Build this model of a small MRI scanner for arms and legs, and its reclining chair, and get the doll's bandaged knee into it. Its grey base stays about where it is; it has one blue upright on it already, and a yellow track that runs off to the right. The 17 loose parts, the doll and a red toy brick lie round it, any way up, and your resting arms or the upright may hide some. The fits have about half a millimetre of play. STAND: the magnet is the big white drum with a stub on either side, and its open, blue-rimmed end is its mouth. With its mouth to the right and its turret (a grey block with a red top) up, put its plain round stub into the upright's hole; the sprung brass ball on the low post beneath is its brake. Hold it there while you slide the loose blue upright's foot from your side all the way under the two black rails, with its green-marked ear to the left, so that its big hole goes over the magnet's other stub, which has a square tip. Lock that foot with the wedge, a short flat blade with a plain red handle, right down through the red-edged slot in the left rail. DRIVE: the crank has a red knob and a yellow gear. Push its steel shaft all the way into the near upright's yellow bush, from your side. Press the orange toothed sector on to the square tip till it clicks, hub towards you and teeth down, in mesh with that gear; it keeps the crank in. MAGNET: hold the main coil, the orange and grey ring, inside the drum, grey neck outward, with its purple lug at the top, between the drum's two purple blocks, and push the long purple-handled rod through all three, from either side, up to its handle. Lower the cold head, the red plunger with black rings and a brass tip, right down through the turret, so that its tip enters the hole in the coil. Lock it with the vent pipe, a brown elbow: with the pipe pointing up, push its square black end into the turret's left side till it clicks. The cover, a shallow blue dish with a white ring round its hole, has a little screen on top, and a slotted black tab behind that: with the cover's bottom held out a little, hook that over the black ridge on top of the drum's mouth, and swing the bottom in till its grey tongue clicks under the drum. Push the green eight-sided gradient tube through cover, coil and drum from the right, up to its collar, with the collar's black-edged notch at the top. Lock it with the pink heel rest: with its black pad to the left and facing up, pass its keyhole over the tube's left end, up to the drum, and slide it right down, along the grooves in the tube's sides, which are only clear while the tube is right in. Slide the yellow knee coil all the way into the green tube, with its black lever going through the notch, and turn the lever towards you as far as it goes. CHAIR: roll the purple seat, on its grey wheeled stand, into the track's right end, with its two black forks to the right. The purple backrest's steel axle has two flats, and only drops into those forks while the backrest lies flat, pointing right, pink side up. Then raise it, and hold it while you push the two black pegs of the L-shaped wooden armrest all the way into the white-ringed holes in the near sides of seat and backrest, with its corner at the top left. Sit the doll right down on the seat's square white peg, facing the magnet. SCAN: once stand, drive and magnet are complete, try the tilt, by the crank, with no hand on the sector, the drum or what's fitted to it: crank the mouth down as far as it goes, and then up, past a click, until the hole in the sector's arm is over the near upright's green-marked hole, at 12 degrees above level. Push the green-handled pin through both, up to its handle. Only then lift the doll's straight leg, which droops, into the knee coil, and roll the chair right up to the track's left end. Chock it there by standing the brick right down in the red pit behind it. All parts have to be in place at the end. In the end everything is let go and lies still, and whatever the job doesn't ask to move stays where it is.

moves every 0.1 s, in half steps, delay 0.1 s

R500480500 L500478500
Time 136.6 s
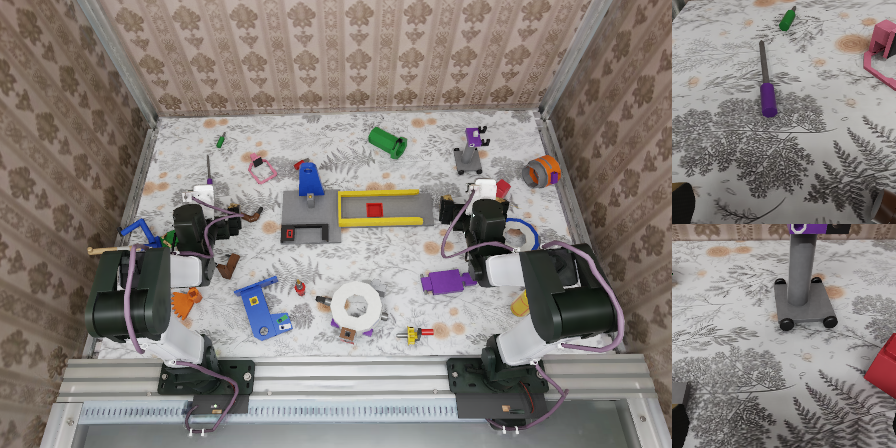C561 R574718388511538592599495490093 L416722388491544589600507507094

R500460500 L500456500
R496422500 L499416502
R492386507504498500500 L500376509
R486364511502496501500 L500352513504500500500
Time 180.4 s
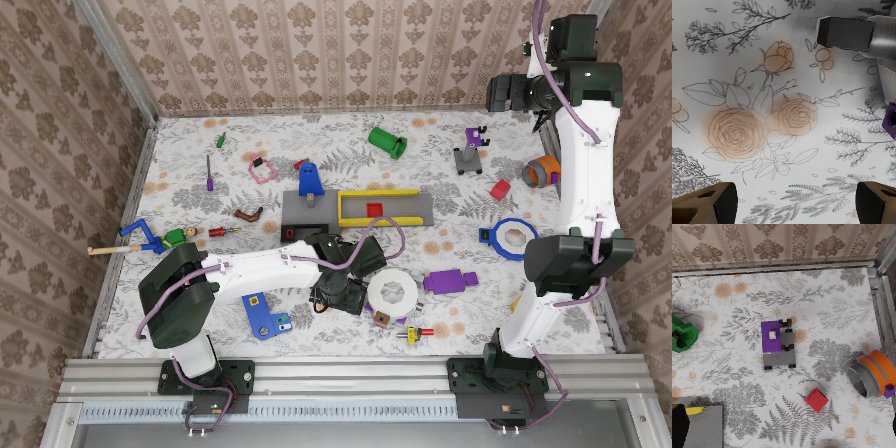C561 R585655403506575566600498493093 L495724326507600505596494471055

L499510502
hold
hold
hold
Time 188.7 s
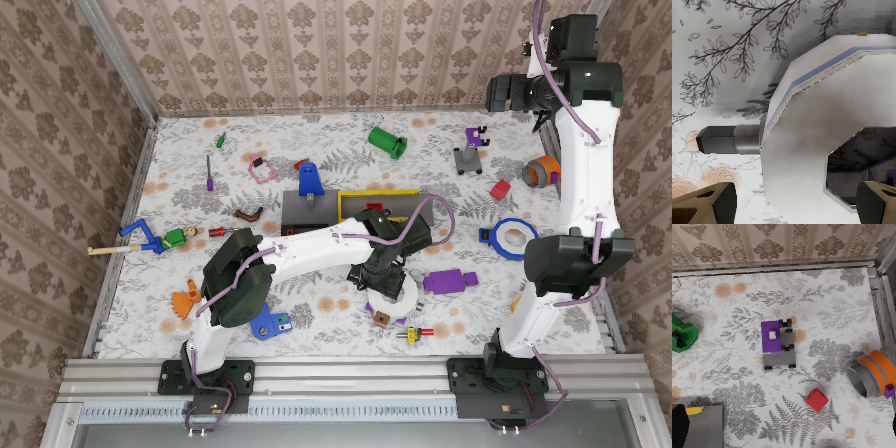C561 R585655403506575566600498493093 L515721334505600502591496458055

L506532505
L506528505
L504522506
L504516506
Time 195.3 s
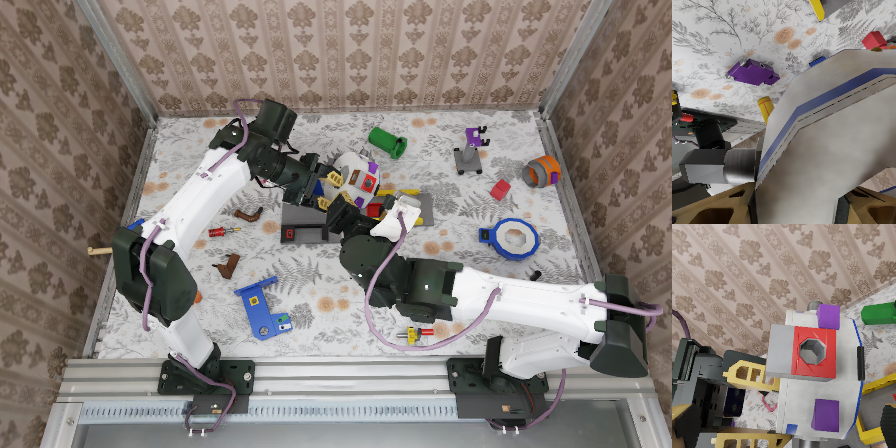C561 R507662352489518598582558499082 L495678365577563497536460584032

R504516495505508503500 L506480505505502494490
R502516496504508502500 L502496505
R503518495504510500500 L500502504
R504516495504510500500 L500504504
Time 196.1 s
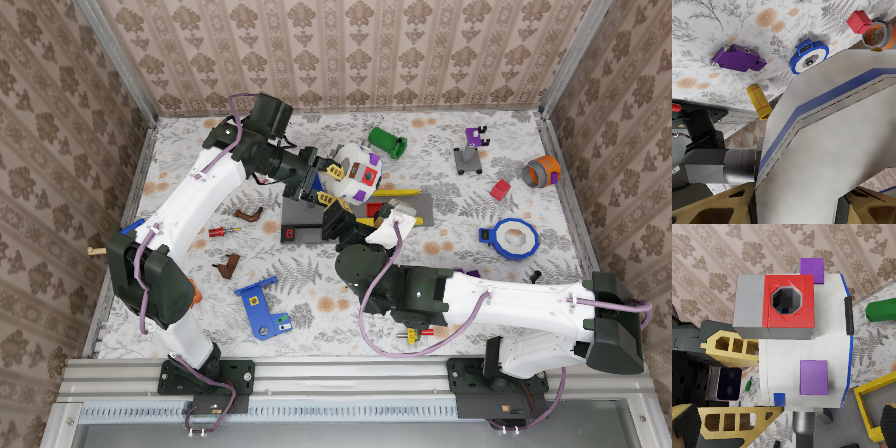C561 R505665350489515598580560500082 L496673366580559498535455582032

R513510502502508496500 L501506503
R509508500502506496500 L501506503
R504506500 L501506503
R503504499 L501506503
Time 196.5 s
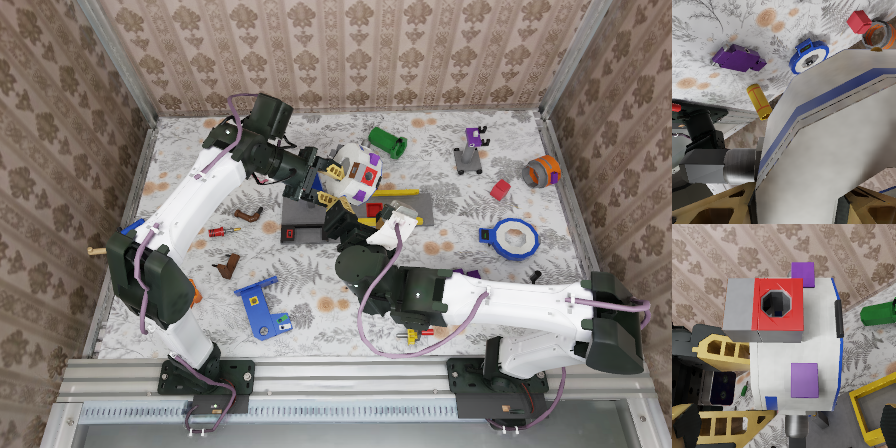C561 R506665350492514599580560498082 L496673366580559498535455582032

L499506502
L499506502
L499506502
L499506502
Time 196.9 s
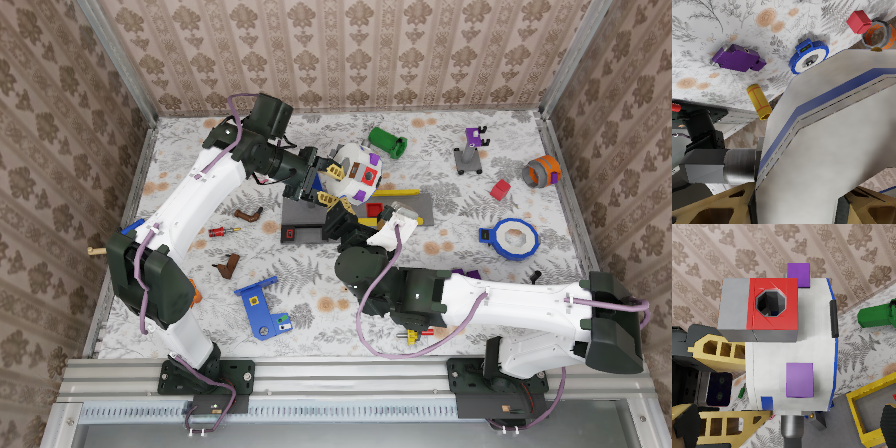C561 R507666350493514599580559497082 L496673366580559498535455582032

L499504502
R503502517502502501500 L499504502
R506504534502504501500 L499504502
R504504533 L499504502
R502502538 L499504502
R493500534 L499504502
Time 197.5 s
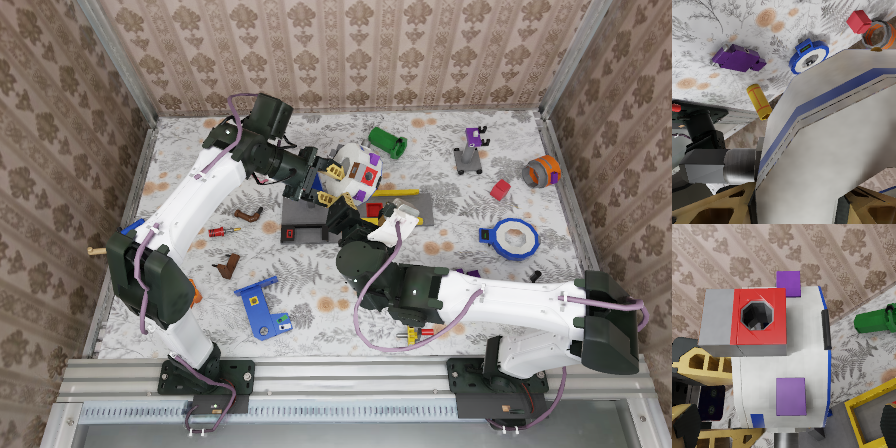C561 R508666354496513599580560495082 L496673366580559498535455582032

R492502536 L499504502
R489504532499494497500 L499504502
R489502528501492498500
R488500525500492500500
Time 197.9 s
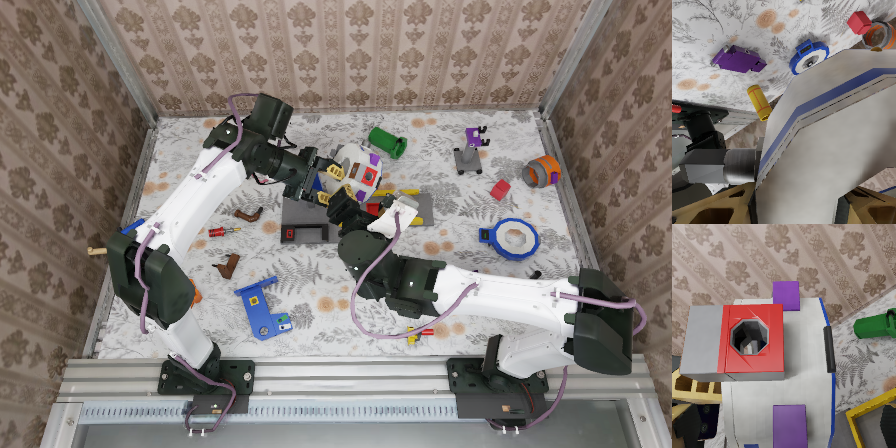C561 R508667358498512599579561494082 L496674366580560498535455582032

R491500524498492499500
R491500524499494497500
R490500522499494497500
R490496517501494498500
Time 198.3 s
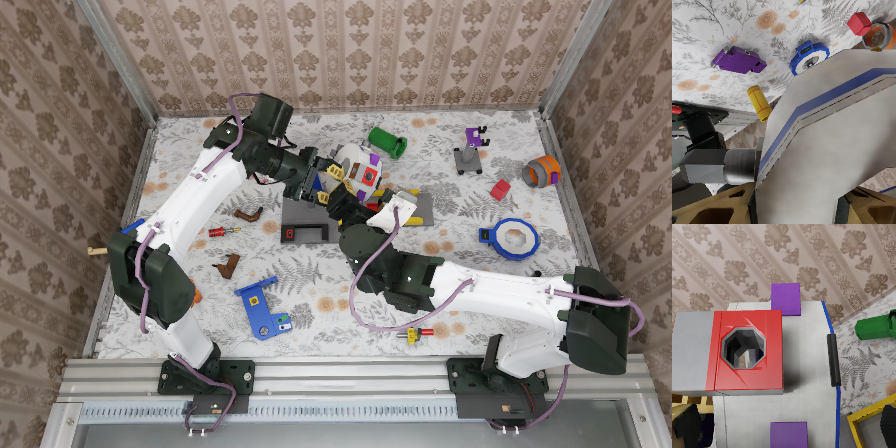C561 R508668361497513599580560494082 L496674366580560498535455582032

R490492513500492500500
R491490509500492500500
R494492508500494500500
R494492508
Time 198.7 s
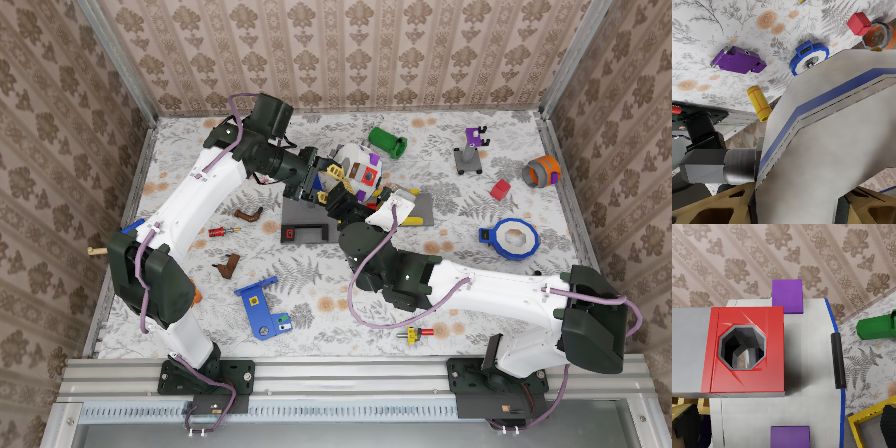C561 R507668362497513599580560495082 L496674366580560498535455582032

R494492508
R495492506
R494492504
R496492503
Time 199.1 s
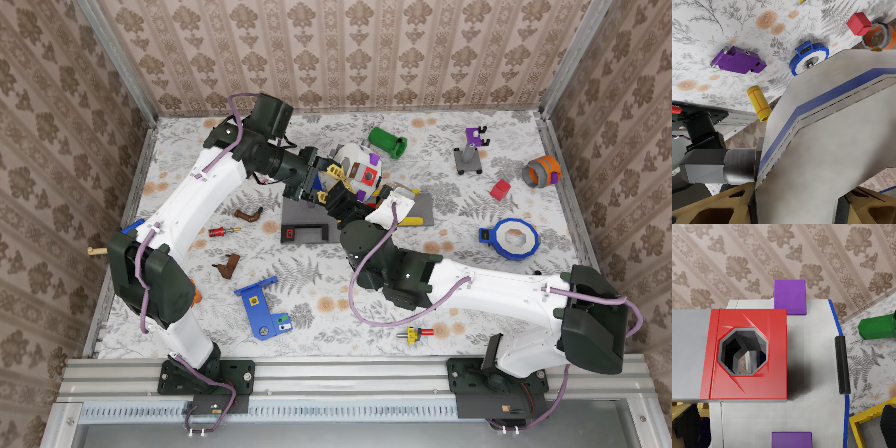C561 R507668363495513599580559496082 L496674366580560498535455582032

R497492501
R499492502
R500492500
R500492500
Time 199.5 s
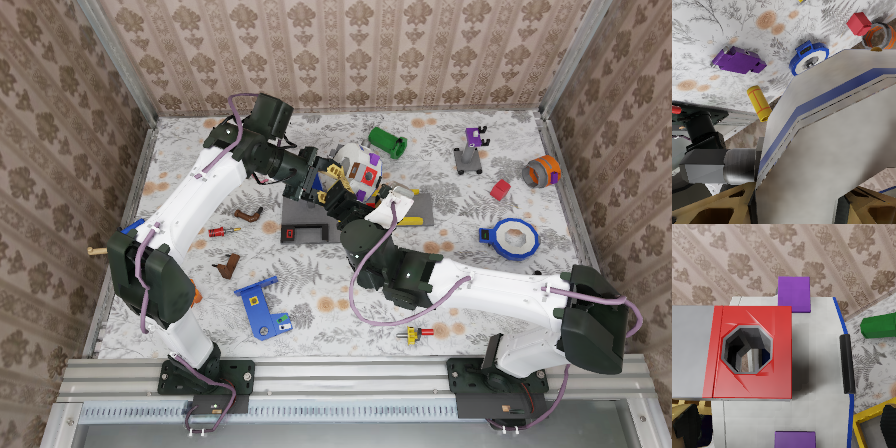C561 R507668363494513599581559497082 L496674366580560498535455582032

R500492500
R500494500
hold
hold
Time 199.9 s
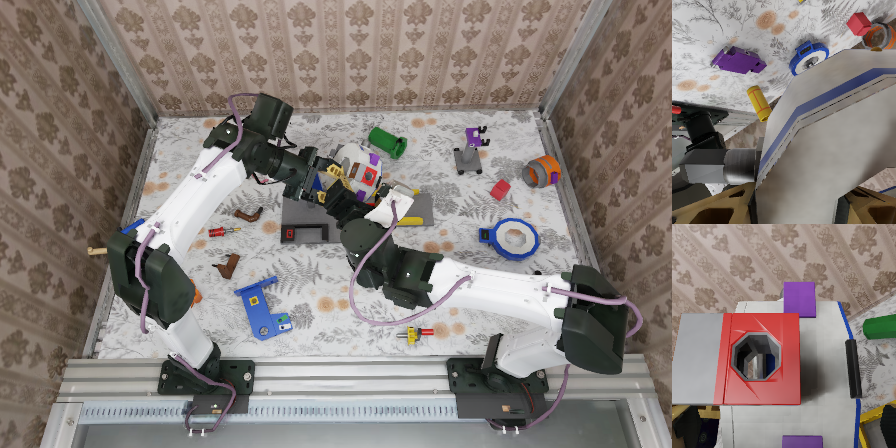C561 R506668363494513599580560497082 L496674366580560498535455582032

hold
R500502500
R501502503
R501504503
R501504503
R500504500500500500460
R500504500498500499460
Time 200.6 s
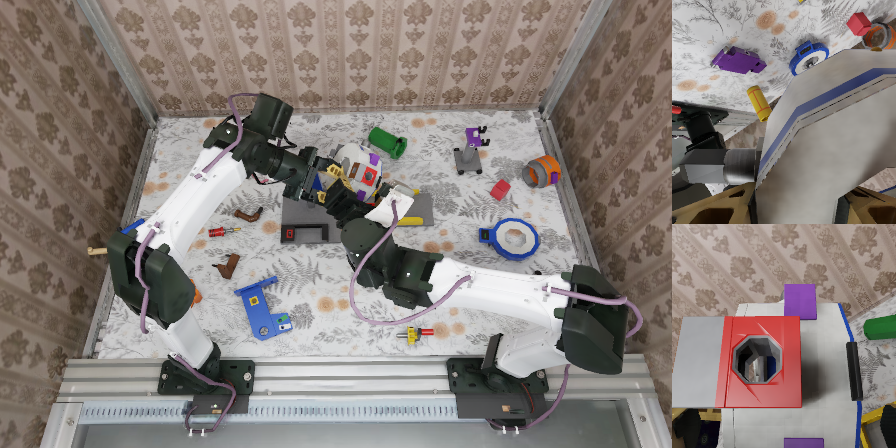C561 R506667363494512599580560497072 L496674366580560498535455582032

R500504500498500499460
R500504500498500499460
R500504500498500499460
R500506500498500499460
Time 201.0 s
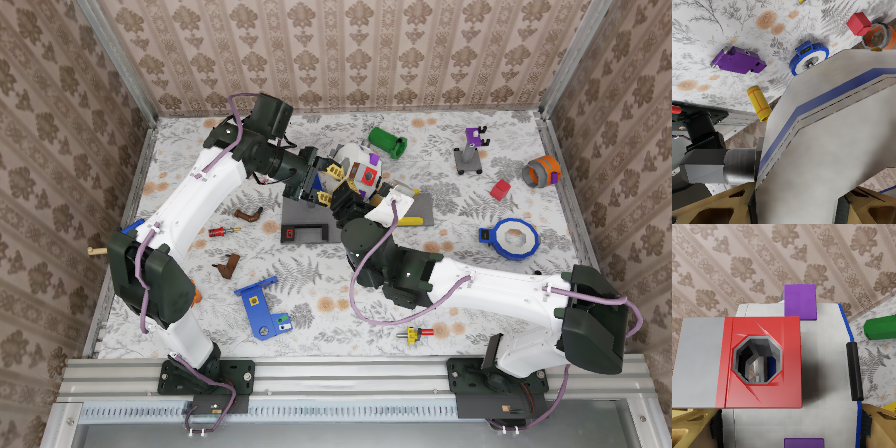C561 R506667363494512599580560497056 L496674366580560498535455582032

R500504500
R500504500
R500504500
R500504500
R502504501
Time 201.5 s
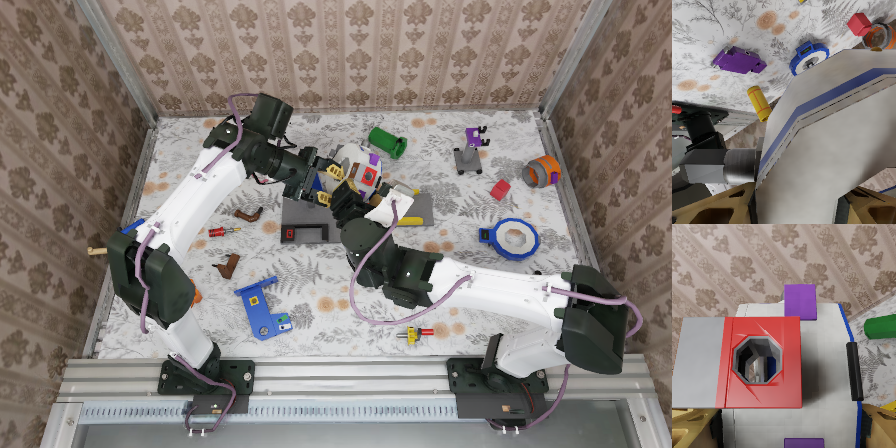C561 R506667363494513599580561497056 L496674366580560498535455582032

R502504501
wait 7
L503500499500500500514
L503500499500500500511
L503500499500500500510
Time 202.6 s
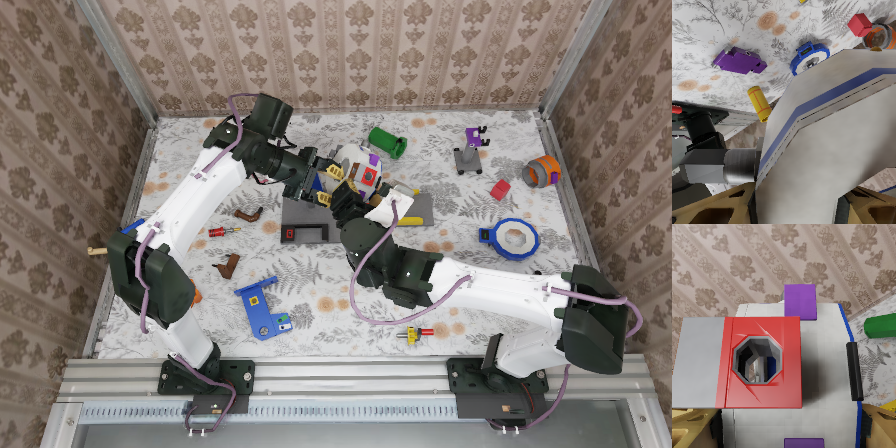C561 R506668363494514599580559496056 L496674366580560498535455582037

R498490499505500504490 L501504498
R495482496506498507490 L499506497
R495482496506498507490 L499506497
R497484496505500509490 L483494499
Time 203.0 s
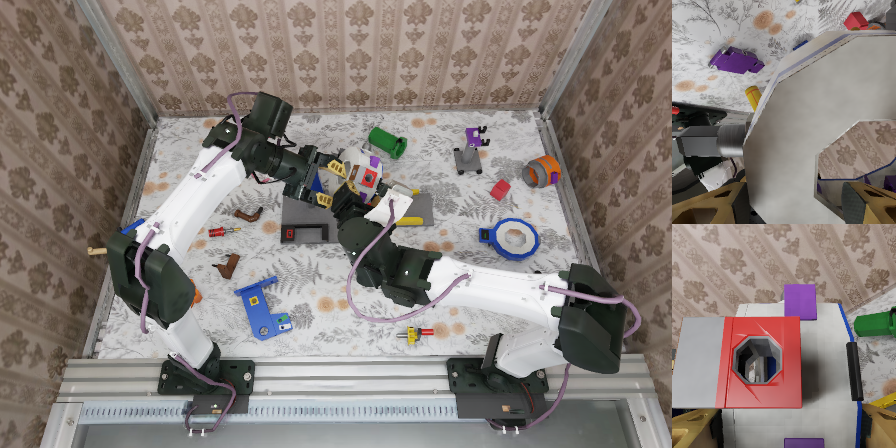C561 R507670364495515599582557495056 L496673366580560499535454582043

R499484497505500509490 L466480497
R499486497506500507490 L448468497
R501490498 L436464496
R502494496 L451482488492502503500
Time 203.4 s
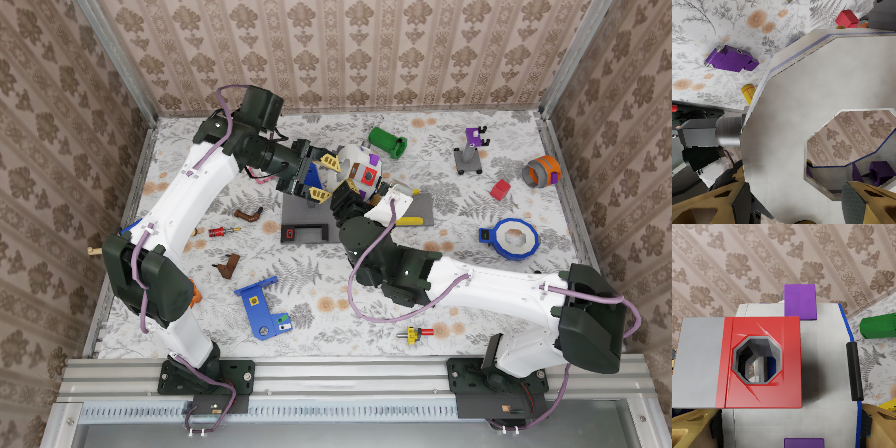C561 R506669364495513599581559496056 L492668368581558501534451580043

R504496497 L472502480488504506500
R504496497 L489516477487504505500
R504496497 L493514481487502505500
R504496497 L493512486489500504500
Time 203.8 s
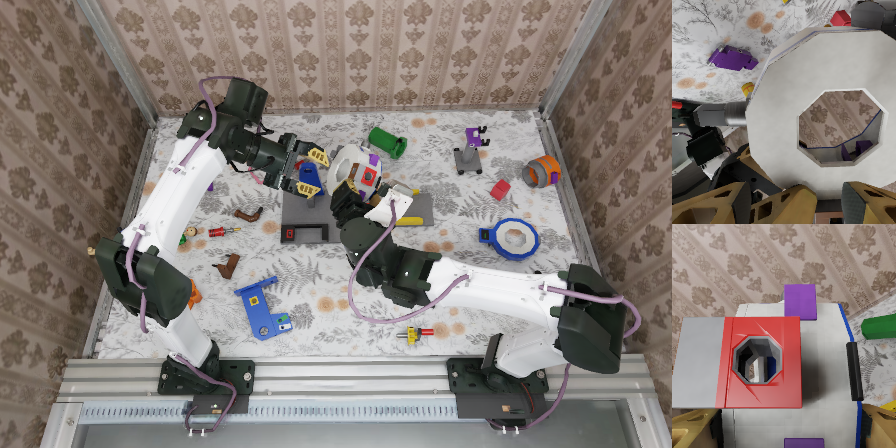C561 R506669364495513599580559497056 L488665368581558501534451580043

R504494497 L493514488489500504500
R504494500 L494512490491500505500
R504494500 L496510494492500503500
R504496500 L497508496
